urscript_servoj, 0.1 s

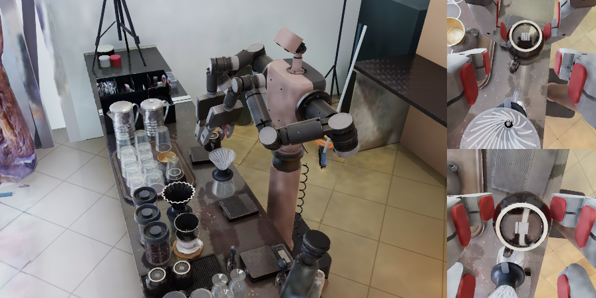R joints -17 113 -153 71 61 -120 -13, 353 -151 150, 0 -9 -100, -100 -9 0, 72. L joints -158 -115 146 -81 -55 97 -5, 353 -77 211, 5 -49 -87, -100 -10 -1, 106. Camera 883 1471 1266, -29 -77 -56, -94 35 0
servoj([-0.2924, 1.9679, -2.6781, 1.2432, 1.0713, -2.0869, -0.2278]) # right
rq_move(83) # right
servoj([-2.7493, -2.0100, 2.5482, -1.4075, -0.9531, 1.6855, -0.0896]) # left
rq_move(0) # left

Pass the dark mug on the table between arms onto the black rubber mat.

rq_move(210) # right
servoj([-2.7358, -2.0041, 2.5615, -1.4460, -0.9549, 1.6897, -0.1033]) # left
